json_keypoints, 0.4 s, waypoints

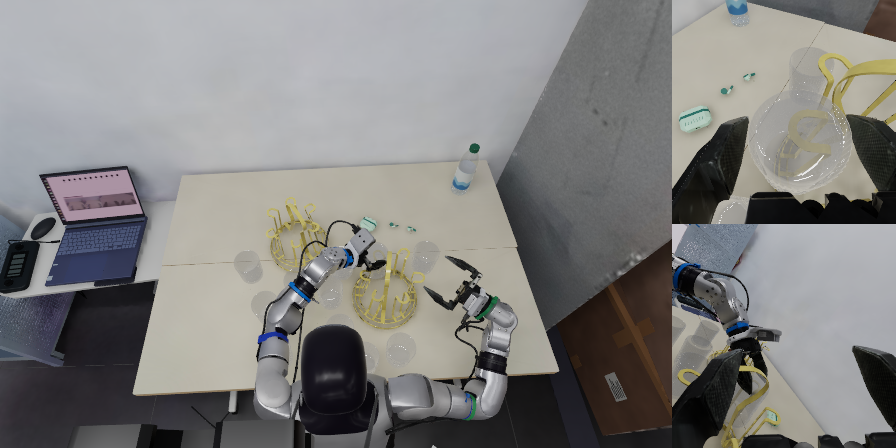R 251 -246 309, 55 80 24, 55 -56 61, 81. L 399 -128 169, 36 -80 -49, -90 -43 3, 72. Camera -129 -6 1128, 55 -1 -83, -6 -100 -3
{"right": {"points": [184.4, -342.1, 281.2, 223.0, -217.7, 278.2, 278.9, -275.0, 340.6]}, "left": {"points": [355.4, -32.8, 227.7, 357.3, -147.8, 170.5, 440.2, -108.6, 168.0]}}

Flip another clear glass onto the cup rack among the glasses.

{"right": {"points": [195.3, -272.6, 267.0, 216.0, -144.5, 254.6, 289.5, -191.8, 306.9]}, "left": {"points": [353.8, -31.1, 229.3, 351.1, -148.2, 172.1, 443.1, -104.7, 169.3]}}
